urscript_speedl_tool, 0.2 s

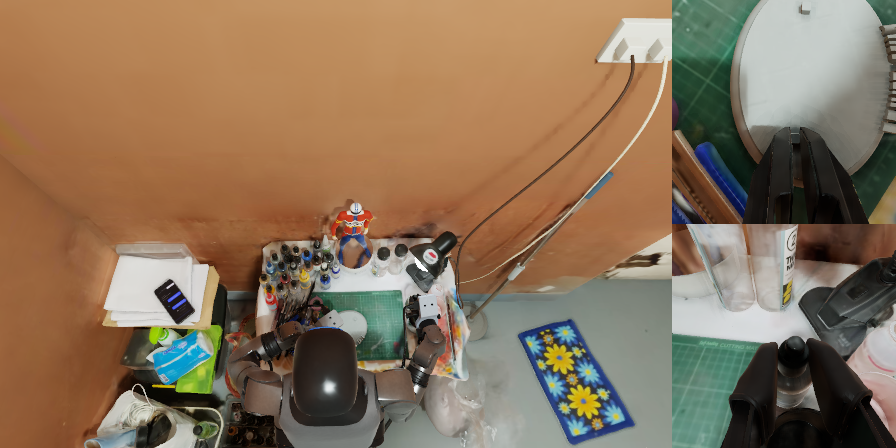R 251 1101 370, -17 41 90, 98 0 18, 19. L -1 1168 281, 45 84 30, 57 -1 -82, 6. Camera 1197, 1 87 49, 100 -1 0

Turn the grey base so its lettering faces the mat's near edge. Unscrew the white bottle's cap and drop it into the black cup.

speedl(in_tool([0.000, 0.000, 0.000, 0.00, 0.00, 0.00]), a=5) # right
rq_move(255) # right
speedl(in_tool([-0.003, 0.000, -0.002, 0.00, 0.00, 0.00]), a=5) # left
rq_move(255) # left
